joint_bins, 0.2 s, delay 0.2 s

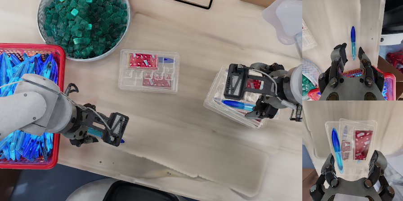R joints -15 -44 4 -85 -32 -48 50, 431 -165 119, -1 35 -94, 100 3 0, 106. L joints 59 -34 -28 -109 60 -42 -42, 260 168 46, -3 -37 -93, -100 8 0, 32. Camera 232 22 926, 15 4 -99, 26 -97 0

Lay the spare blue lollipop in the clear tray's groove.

128 128 128 128 128 128 128 219 130 125 130 134 136 128 135 68
